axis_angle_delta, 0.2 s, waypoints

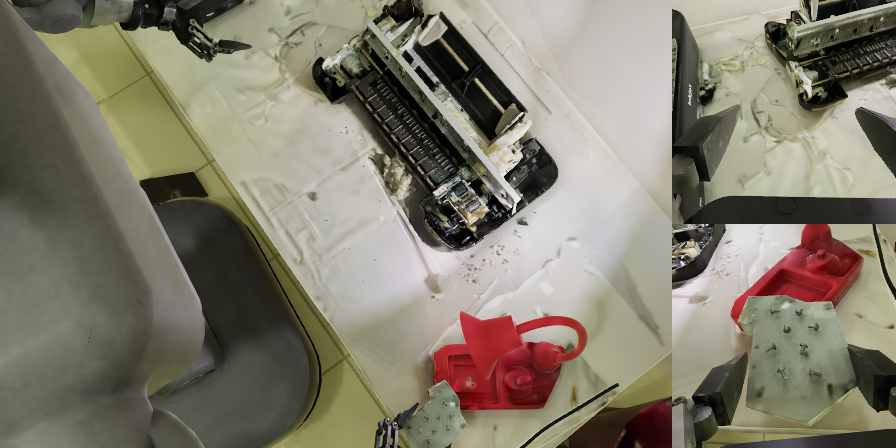R 255 -362 60, 78 24 -57, 24 -97 -8, 75. L 298 337 185, 79 -21 -58, -26 -96 -2, 88. Camera 168 -204 1103, 10 19 -98, 87 -49 0

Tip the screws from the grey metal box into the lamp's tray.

right position: 0.1 0.0 0.1; rotation: -0.65 -0.10 0.75 0.1; gripper: 3.3
